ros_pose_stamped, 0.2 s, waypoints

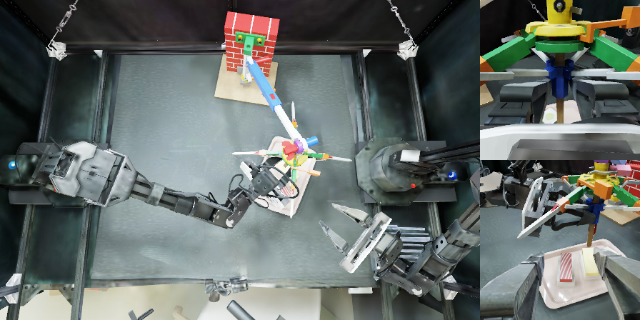R -137 -230 189, 65 75 -14, 76 -65 2, 43. L 7 -147 145, 65 -74 -13, -75 -66 0, 20. Camera -165 -10 877, 23 -1 -97, -1 -100 1
right_pose: {position: {x: -0.1366, y: -0.2303, z: 0.1892}, orientation: {x: -0.682, y: -0.320, z: -0.601, w: 0.266}}
right_gripper: {position: 0.0429}
left_pose: {position: {x: 0.0071, y: -0.1470, z: 0.1454}, orientation: {x: 0.685, y: -0.311, z: 0.601, w: 0.271}}
left_gripper: {position: 0.0199}

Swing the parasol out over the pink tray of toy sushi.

right_pose: {position: {x: -0.1367, y: -0.2302, z: 0.1894}, orientation: {x: -0.683, y: -0.319, z: -0.601, w: 0.267}}
right_gripper: {position: 0.0437}
left_pose: {position: {x: 0.0080, y: -0.1467, z: 0.1329}, orientation: {x: 0.683, y: -0.321, z: 0.601, w: 0.262}}
left_gripper: {position: 0.0000}
